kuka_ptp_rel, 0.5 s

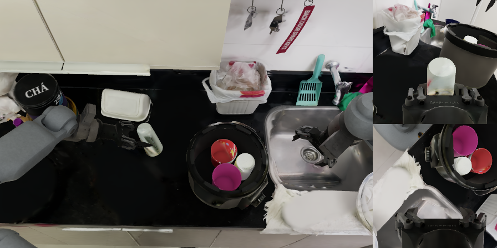R joints -76 -46 41 105 35 27 -64, 417 -331 485, 16 11 -98, 69 69 20, 90. L joints 134 27 -73 -88 -83 3 54, 498 150 359, 13 -86 -49, -95 -26 20, 57. Camera 29 10 1308, 49 1 -87, 5 -100 2

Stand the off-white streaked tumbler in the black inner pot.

R: PTP_REL {A1 3.22, A2 10.16, A3 0.25, A4 1.89, A5 3.58, A6 1.13, A7 2.61}
R: GRIP(90.3)
L: PTP_REL {A1 4.17, A2 0.15, A3 -3.15, A4 0.88, A5 -16.43, A6 3.97, A7 7.21}
L: GRIP(36.5)
